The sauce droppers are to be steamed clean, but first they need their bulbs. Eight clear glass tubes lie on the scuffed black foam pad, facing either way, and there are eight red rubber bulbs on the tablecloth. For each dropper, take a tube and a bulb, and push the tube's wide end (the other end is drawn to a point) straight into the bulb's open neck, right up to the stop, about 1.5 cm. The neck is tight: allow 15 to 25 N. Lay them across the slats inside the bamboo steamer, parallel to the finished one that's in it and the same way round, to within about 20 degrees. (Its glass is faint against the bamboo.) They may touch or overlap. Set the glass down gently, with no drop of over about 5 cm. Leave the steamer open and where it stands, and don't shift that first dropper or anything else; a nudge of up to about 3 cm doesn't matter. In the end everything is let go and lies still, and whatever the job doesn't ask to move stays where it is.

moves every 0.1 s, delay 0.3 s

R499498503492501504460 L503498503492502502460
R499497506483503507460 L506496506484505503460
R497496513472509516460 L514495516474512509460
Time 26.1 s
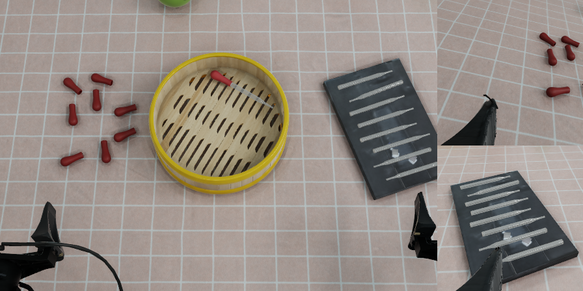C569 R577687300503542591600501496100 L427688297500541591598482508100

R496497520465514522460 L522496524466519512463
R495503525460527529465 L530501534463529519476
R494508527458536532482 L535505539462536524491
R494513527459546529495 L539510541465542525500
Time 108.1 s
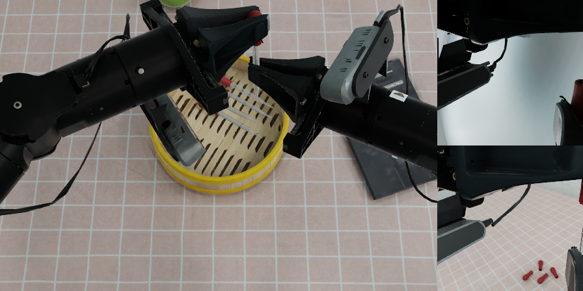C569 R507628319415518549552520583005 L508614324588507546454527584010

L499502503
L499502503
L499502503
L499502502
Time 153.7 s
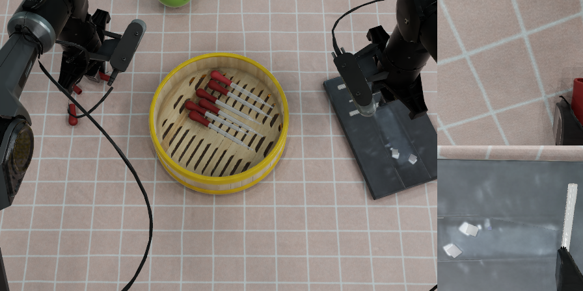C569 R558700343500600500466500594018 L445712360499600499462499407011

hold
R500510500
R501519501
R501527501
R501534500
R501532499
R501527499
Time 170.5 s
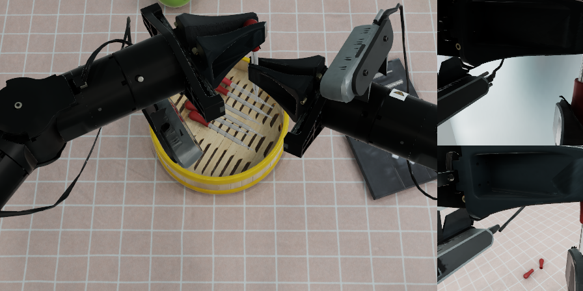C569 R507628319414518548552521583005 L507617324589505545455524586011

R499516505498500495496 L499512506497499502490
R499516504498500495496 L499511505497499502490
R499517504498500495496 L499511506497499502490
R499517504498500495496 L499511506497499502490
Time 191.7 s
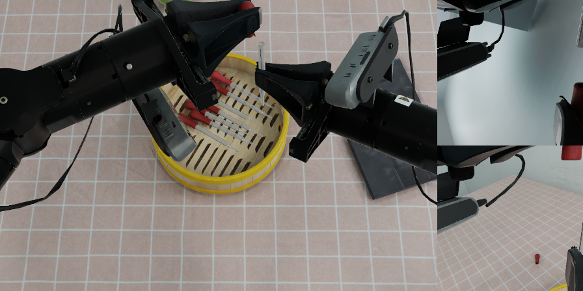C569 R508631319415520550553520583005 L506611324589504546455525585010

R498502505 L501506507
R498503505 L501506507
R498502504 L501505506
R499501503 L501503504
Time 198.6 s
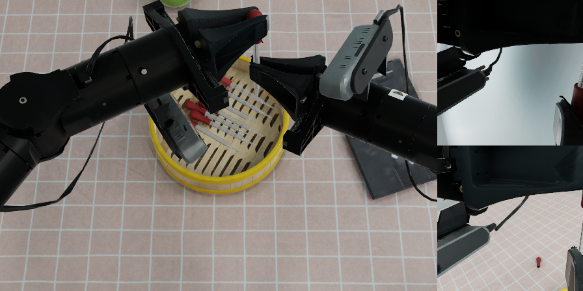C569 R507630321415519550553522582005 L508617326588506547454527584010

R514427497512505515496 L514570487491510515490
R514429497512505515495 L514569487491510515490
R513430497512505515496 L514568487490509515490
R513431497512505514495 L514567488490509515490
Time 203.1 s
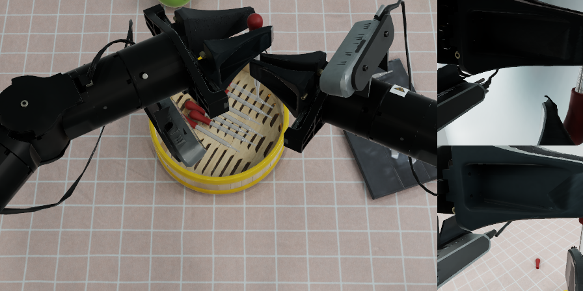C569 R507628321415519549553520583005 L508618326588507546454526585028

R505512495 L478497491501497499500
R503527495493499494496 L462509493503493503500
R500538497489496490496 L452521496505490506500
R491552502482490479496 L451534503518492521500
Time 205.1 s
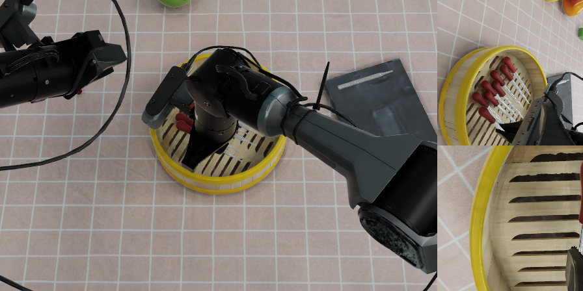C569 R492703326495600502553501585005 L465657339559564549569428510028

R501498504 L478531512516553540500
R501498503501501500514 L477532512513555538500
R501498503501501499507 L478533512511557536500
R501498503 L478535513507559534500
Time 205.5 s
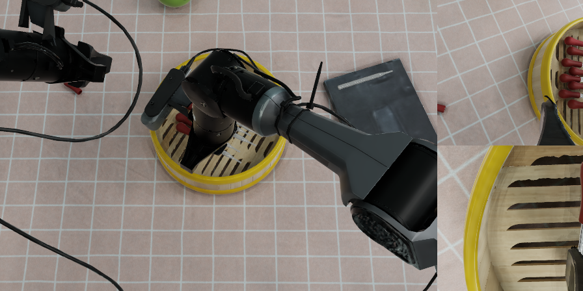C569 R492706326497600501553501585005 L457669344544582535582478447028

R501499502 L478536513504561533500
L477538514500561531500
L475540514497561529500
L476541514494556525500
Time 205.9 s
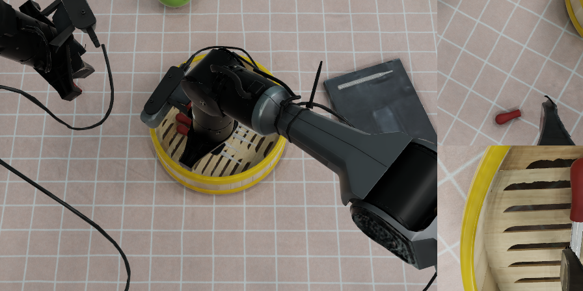C569 R492705327497600502554500584012 L448681349527594522536512407028

L477541513492550521500
L482535509492533514500
L487530506492519508500
L494517502495508504500
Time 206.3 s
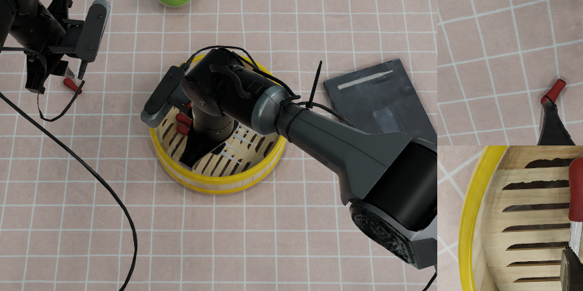C569 R492705327497600502554500584012 L439695355507599508469510406028

L497507499497504502500
L499501498498502501500
L499499498
L499499497
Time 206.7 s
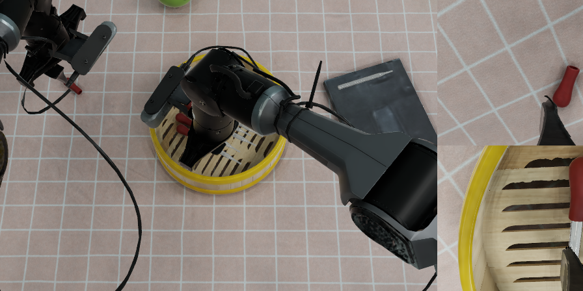C569 R492705327497600502554500584012 L435704358499600501449500414028

L499500496
L499500497
hold
hold
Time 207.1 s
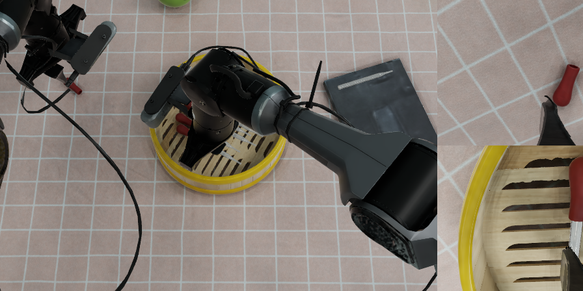C569 R492705327497600502554500584012 L435704358499600500449500414028

hold
hold
R501489500502500502500
R502479501504500504500
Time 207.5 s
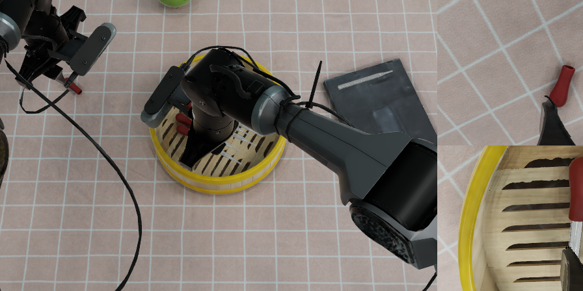C569 R492705327497600502554500584012 L434704357498600499448498415028

R514466506506499505507
R526457512507497506507
R546462522507488502500
R560470528506480499500
R568483530505471495500
R571491529503465492500
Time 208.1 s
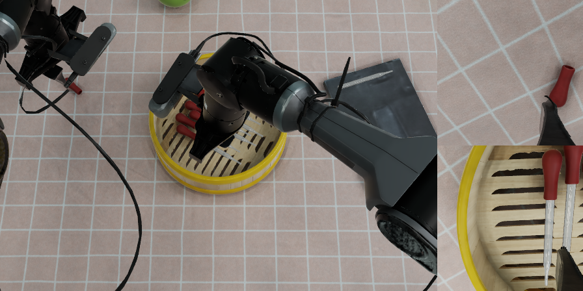C569 R496695330492599507552498585018 L434704357498600499448498415028

R570498528502462491500
R569501527501460491500
R569506527499461492500
R569510527498463493500
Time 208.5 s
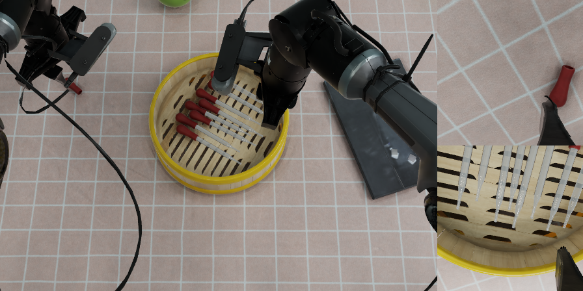C569 R515689339493599511529492595018 L434704357498600499448498415028

R562517526496470494500
R555521524495477496500
R538522516495486497500
R525522510495492498500
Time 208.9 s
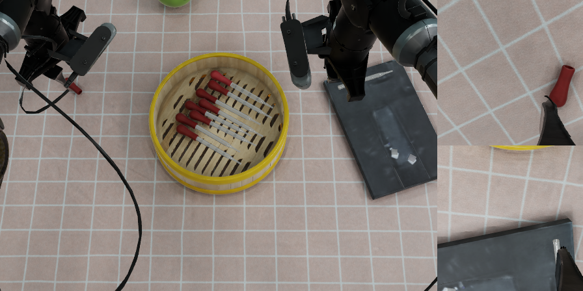C569 R540692350498600508482492598018 L434704357498600499448498415028

R512514504496496499500
R505507502
R502501500
hold
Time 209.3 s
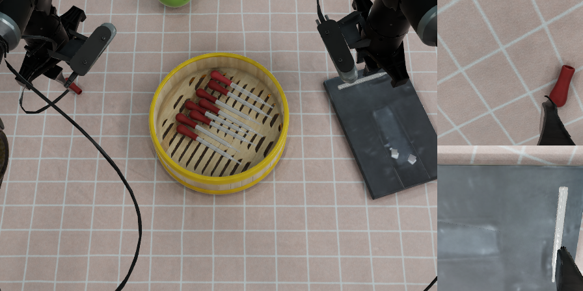C569 R553699355501600502467498594018 L434704357498600499448498415028

hold
hold
hold
hold
hold
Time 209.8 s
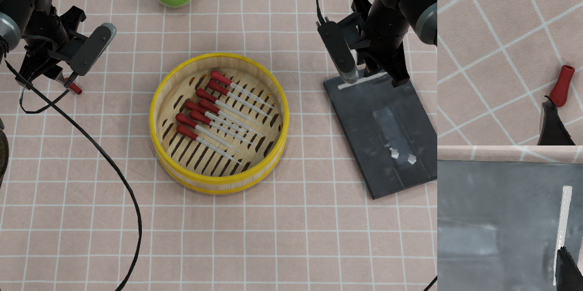C569 R553700355501600501466500594018 L434704357498600499448498415028

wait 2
R500510500 L499509501
R501520499500501500500 L497518502
R501529498 L496526503
R501534498499502500500 L496530503500499500500
R500530499 L496526502
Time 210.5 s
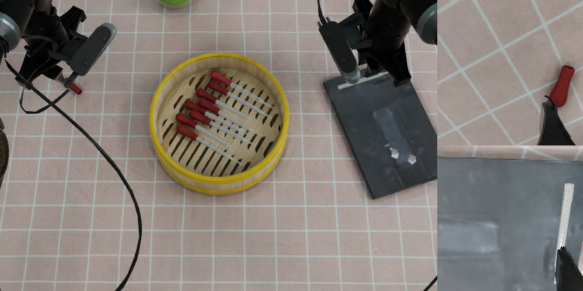C569 R554700355501600501466500594018 L434704357498600499448498415028

R500525500 L498521502
R500517500 L499514501
R500511500 L500509501
R500507499 L500506500
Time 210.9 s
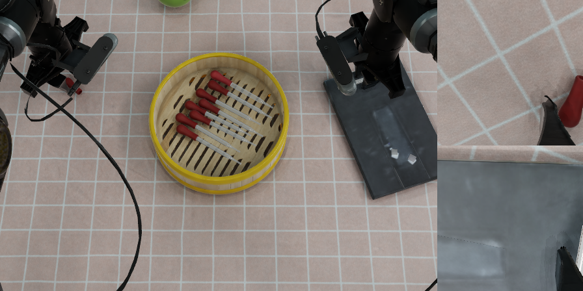C569 R554709354501600499466502594018 L433713357498600498448498415028

R500507499 L500504500
R500507499 L500504500
R500507499 L500504500
R500506499 L500504500
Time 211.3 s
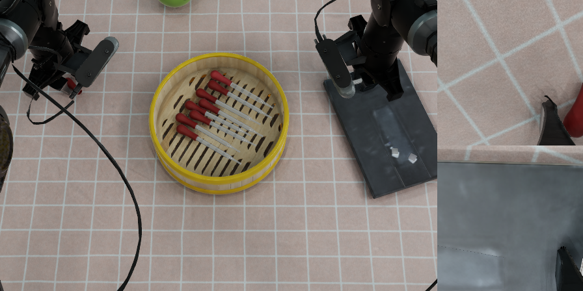C569 R554711354501600499466502594018 L433715358498600498448498415028

R500506499 L500503500
R500506499
R500506499
R500506499
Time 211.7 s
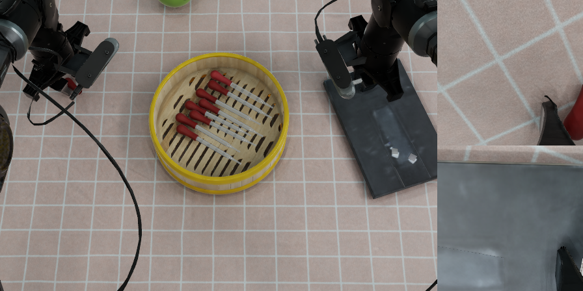C569 R554711354501600500466501594018 L433715357498600498448498415028

R500506499
R500506499
R500506499
R500506499
R500506499
R500506499
R500506499
R500506499
R500506499
R500506499
R500506499500501500482 L500501500500500500471
R500506499500501500482 L500501500500500500471
R500507497498501500493 L499501498499500500486
R500506497498500500495 L499501496498500500490
R500506497498500499495 L499501496498500500490
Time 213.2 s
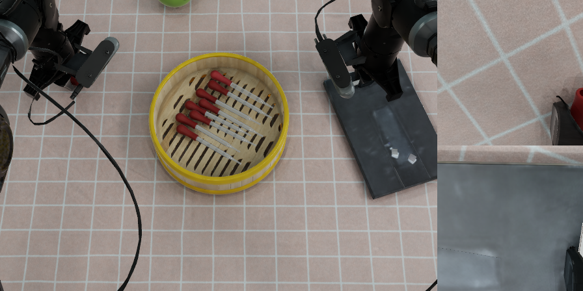C569 R554711355501600501467499594006 L433715358498600500448499415012

R500506497498500499495 L499501497499500500490
R500494497 L499490496
R500482497 L499480496
R500483498 L499481497
R499485499 L500482502
R499488500 L502483507504500500490
R499489501 L502483509505500500490
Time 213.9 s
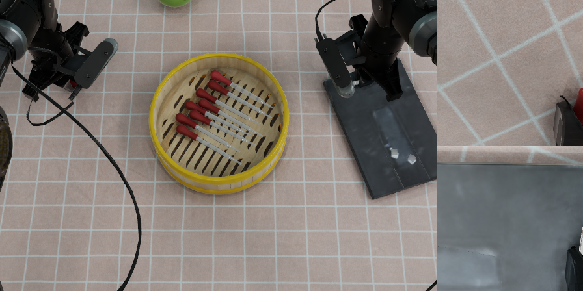C569 R554711355501600500467500595005 L433715357498600498448498415010

R499489501 L502483510505500499490
R499489501 L502483510505500499490
R499490501 L502486508504500500490
R499492501 L502491505
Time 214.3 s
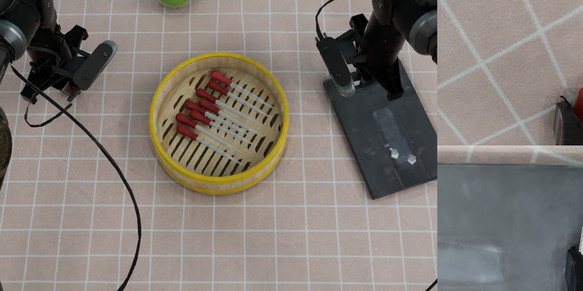C569 R554710354501600499468502595005 L433715355498600494448494415010

R499494501 L501496502
R499497501
hold
hold
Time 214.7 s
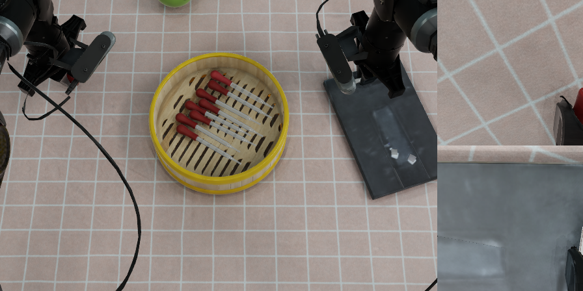C569 R554708354501600499468502595005 L433711357498600498448498414010

hold
R500494500502500501495 L502488499503501500490
R500488500503500501495 L503476498506501499490
R497478497506501503495 L511461494509490495490
R495473494507501504495 L518453490511479490490
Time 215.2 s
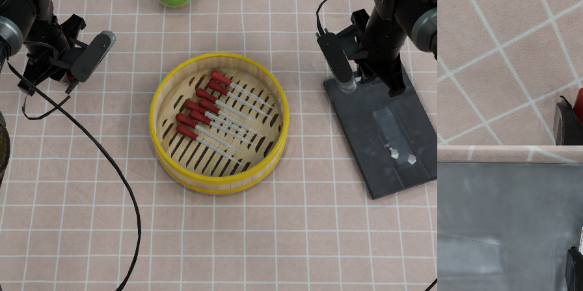C569 R554707354501600499468501595005 L433710358498600499448498414010

R491469491508506509495 L527452487511462482490
R486468490508510515495 L532453487510450475490
R482469488508514520495 L533458488506442469490
R482470488508516522495 L533461489502440465490
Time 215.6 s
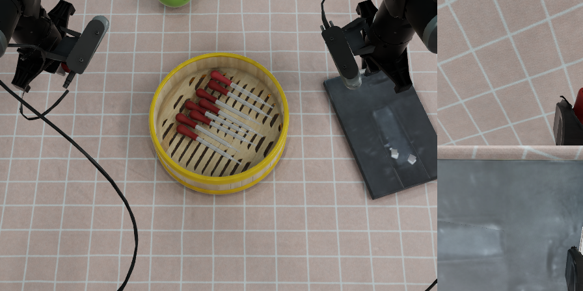C569 R554698354499600506468494595005 L435696355502600509462509408010

R481472488507518523495 L531464490498439463490
R480473488506519524495 L529466491495440461490
R480474488505520525495 L527467492491441459490
R480474488505520526496 L526468492488442457490
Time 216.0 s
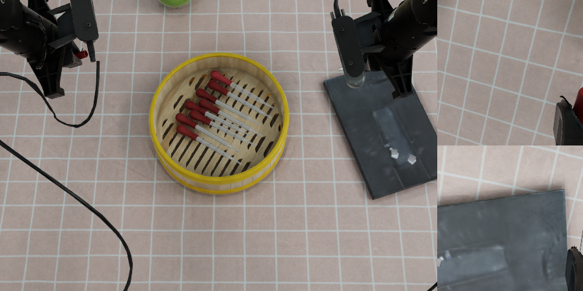C569 R548686349481597516483481597005 L446681351522595524527518405010

R480475488504521526495 L526468493485444455490
R480475489503521526495 L525468493483446454490
R480476489502521527496 L524468494479448452490
R480476489501521527496 L525468494477450451490
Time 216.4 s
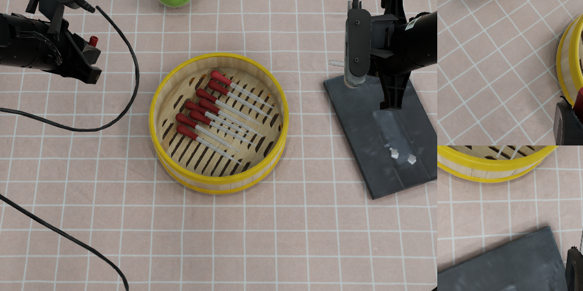C569 R543678344463589526505474597005 L454671347538586535577492437010

R480476488501520527496 L526469493474454450490
R480475488500520527496 L526469492473457449490
R478475488499518527496 L526468492470460447490
R477475487498516527496 L526468492469463446490
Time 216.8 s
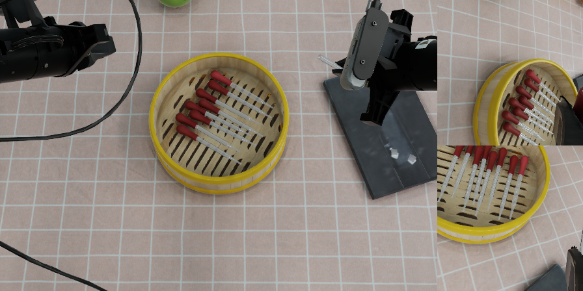C569 R535667339444573539535478591005 L463658344555569548577437503010

R477475486497514527496 L526467492466467446490
R477474485496513526496 L526467492464469446490
R476474485495511525496 L528466491461474445490
R476474485495509524496 L528465490460477445490
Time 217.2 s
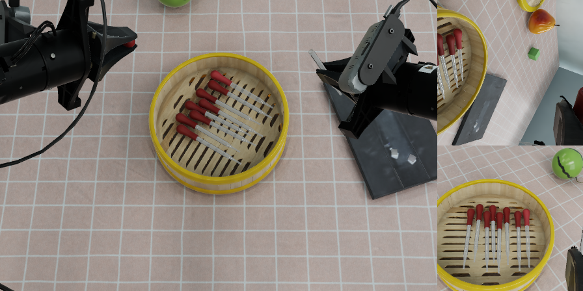C569 R528658333433556549555492583005 L472647341566551555520417552010

R476474485494506522496 L530463488458481445490
R476474484494503520496 L532461487457485446490
R476474485497499515496 L537456485459492450490
R475474485500496511496 L542451483462497453490
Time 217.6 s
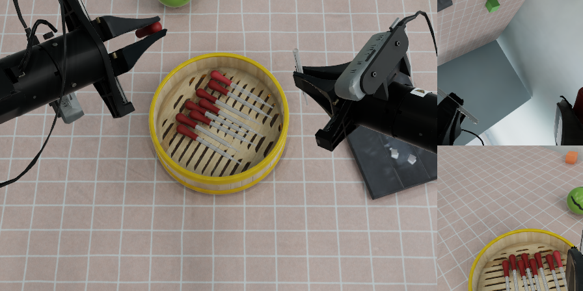C569 R519648327425538554562511578005 L482635337575531558459453578010

R477474489503495507496 L546450481478505468490
R480472492505495505496 L547454481492510481490
R487476499505497504496 L537479486498509493490
R492481503504500503496 L527501490497506498490
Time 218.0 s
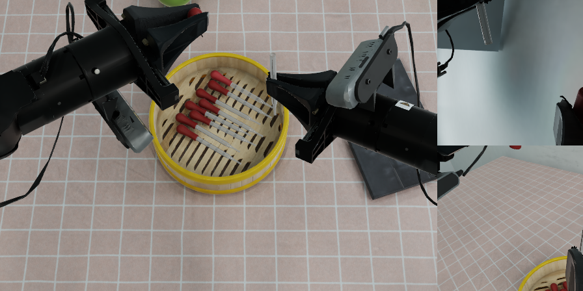C569 R511639321418527550556522580005 L495621330583513554444516581010

R496490505 L515510498496502500490
R497497506 L508509504497500500490
R499501507 L504508506497499500490
R500503507 L502507507497498500490
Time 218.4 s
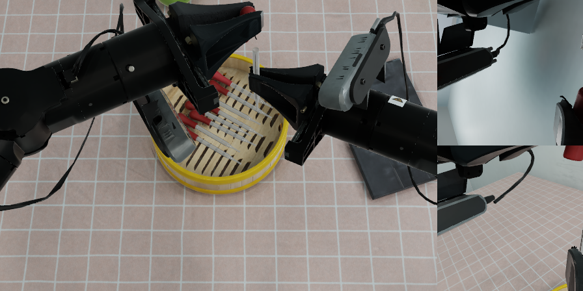C569 R507631318414520547551520584005 L507612324589506544456523587010

R500503506 L502506506498498500490
R500503506 L502506506
R500503506 L502505505
R499502504 L501504503
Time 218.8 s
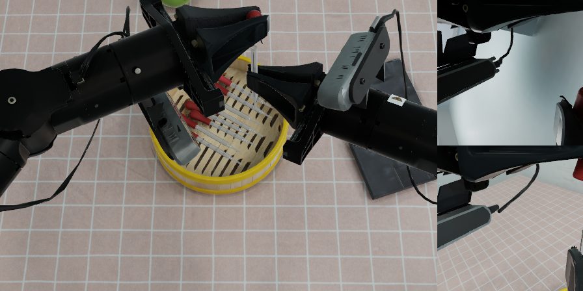C569 R506630318414519547551519584005 L508613323590506544456524587010

R499501502 L501503502
hold
hold
hold
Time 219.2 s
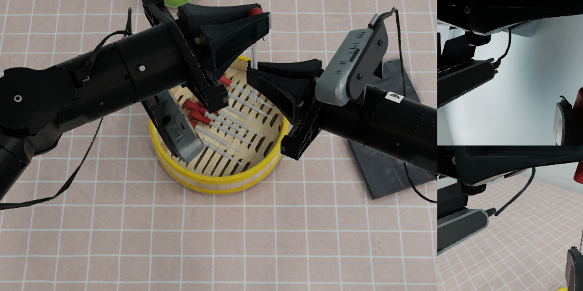C569 R506631320415520549552520583005 L508614325589507545455525586010

hold
hold
L499502502501499495490
L499504504502498491490
